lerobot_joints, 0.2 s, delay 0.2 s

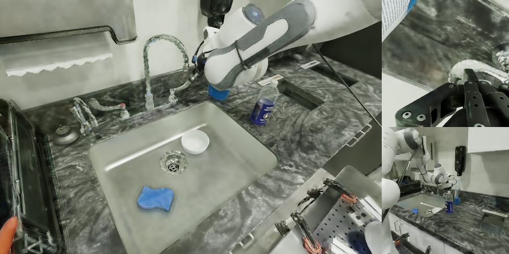R joints 23 34 -13 -107 18 177 -30, 770 111 103, 60 2 -80, -35 91 -24, 0. Camera 253 535 492, 54 -46 -70, -59 -80 8
{"j1.pos": 22.9, "j2.pos": 34.0, "j3.pos": -13.3, "j4.pos": -107.3, "j5.pos": 18.0, "j6.pos": 177.4, "j7.pos": -29.9, "grip.pos": 0}

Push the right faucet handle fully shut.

{"j1.pos": 21.4, "j2.pos": 40.0, "j3.pos": -12.6, "j4.pos": -98.9, "j5.pos": 17.8, "j6.pos": 175.9, "j7.pos": -30.1, "grip.pos": 0}
